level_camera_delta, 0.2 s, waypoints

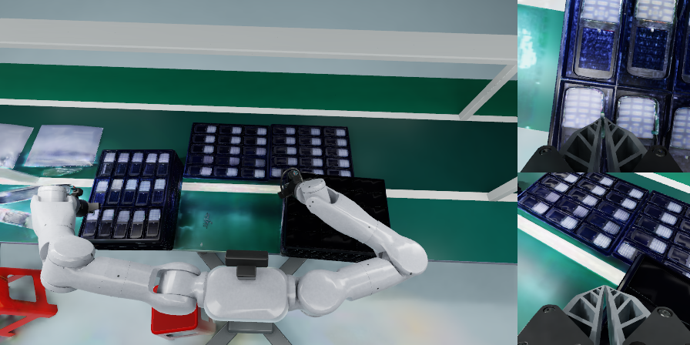R 126 1059 494, -27 80 54, 89 0 45, 0. L -666 1137 401, -3 98 21, 99 0 13, 3. Camera 1338, 1 89 46, 100 -1 0

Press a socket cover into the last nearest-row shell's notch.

R501500500500500500500 L501516502500500500497
